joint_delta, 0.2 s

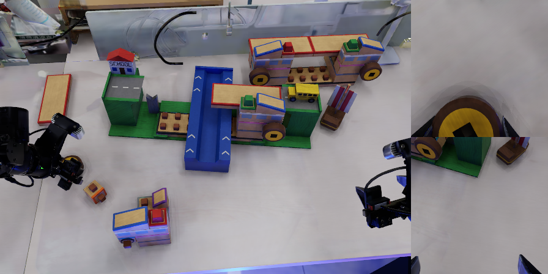R joints -17 48 44 -43 -23 -23, 258 -312 176, 68 19 -71, 26 -97 -1, 73. L joints 5 100 56 -19 17 34, 389 286 20, 42 -26 -87, -53 -85 0, 51. Camera -2 0 710, 56 -2 -83, -2 -100 1

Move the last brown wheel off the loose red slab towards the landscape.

R500500500500500500501 L499508496512494500459
